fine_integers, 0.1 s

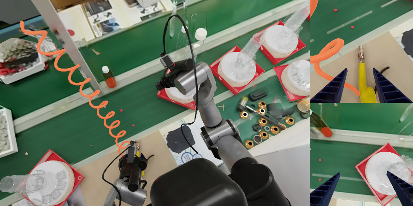R 538 -229 246, 57 7 -82, 14 -99 1, 103. L 302 57 94, 55 -29 -78, -48 -88 -2, 57. Camera 147 27 1134, 32 -16 -94, -44 -90 0
53758,-22943,24628,-29621,-2091,-9369,10340,30222,5664,9376,27404,-7111,9656,5666

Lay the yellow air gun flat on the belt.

53758,-22943,24628,-29621,-2091,-9369,10340,29744,5126,8863,27362,-7086,9515,5639
